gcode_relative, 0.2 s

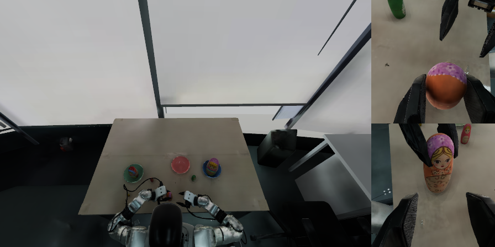R 208 -28 65, 24 89 -39, 96 -27 -1, 50. L 225 32 77, 18 -81 -55, -97 -24 3, 34. Camera -46 -45 1077, 65 -2 -76, -1 -100 2

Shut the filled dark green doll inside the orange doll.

T1 G91 G1 X0.0 Y0.0 Z0.0 A0.0 B0.0 C0.0 S50.2
T2 G91 G1 X-0.4 Y-0.1 Z0.0 A0.4 B0.4 C0.2 S23.5
